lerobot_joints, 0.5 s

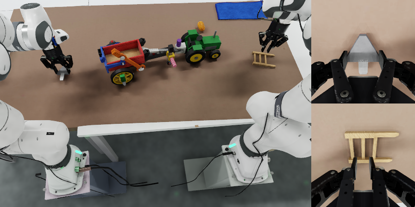R joints -58 4 38 -128 -4 122 -3, 454 -583 74, -18 4 -98, -24 -97 0, 25. L joints -9 -5 5 -144 1 130 4, 405 445 30, -18 0 -98, -4 -100 1, 59. Camera -235 17 914, 44 -3 -90, -6 -100 0
{"right_j1.pos": -58.2, "right_j2.pos": 3.9, "right_j3.pos": 37.9, "right_j4.pos": -128.1, "right_j5.pos": -3.7, "right_j6.pos": 121.8, "right_j7.pos": -2.6, "right_grip.pos": 29, "left_j1.pos": -8.8, "left_j2.pos": -4.9, "left_j3.pos": 5.1, "left_j4.pos": -144.5, "left_j5.pos": 1.5, "left_j6.pos": 130.1, "left_j7.pos": 3.7, "left_grip.pos": 68}

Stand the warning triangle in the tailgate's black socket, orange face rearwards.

{"right_j1.pos": -58.2, "right_j2.pos": 3.9, "right_j3.pos": 37.9, "right_j4.pos": -128.1, "right_j5.pos": -3.7, "right_j6.pos": 121.8, "right_j7.pos": -2.6, "right_grip.pos": 29, "left_j1.pos": -10.8, "left_j2.pos": -7.4, "left_j3.pos": -1.7, "left_j4.pos": -138.0, "left_j5.pos": 10.7, "left_j6.pos": 117.4, "left_j7.pos": -24.7, "left_grip.pos": 23}
